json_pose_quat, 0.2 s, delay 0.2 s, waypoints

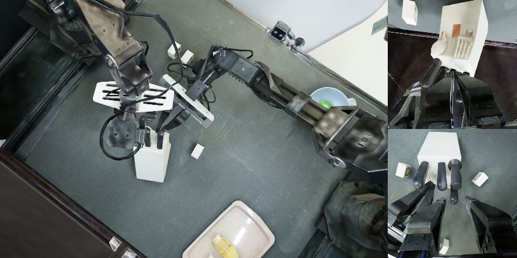R 131 -138 162, 27 11 -96, 48 -87 3, 29. L 129 -90 134, 90 -15 -41, 6 98 -21, 0. Camera 159 27 763, -12 -8 -99, -58 81 0
{"right": {"position": [0.131, -0.138, 0.162], "rotation": [0.021, -0.957, -0.250, -0.147], "gripper": 0.029}, "left": {"position": [0.129, -0.090, 0.134], "rotation": [0.532, -0.030, 0.840, -0.106], "gripper": 0.000}}

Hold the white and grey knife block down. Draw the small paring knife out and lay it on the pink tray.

{"right": {"position": [0.134, -0.136, 0.153], "rotation": [0.023, -0.957, -0.249, -0.149]}, "left": {"position": [0.133, -0.088, 0.121], "rotation": [0.532, -0.028, 0.841, -0.100], "gripper": 0.001}}
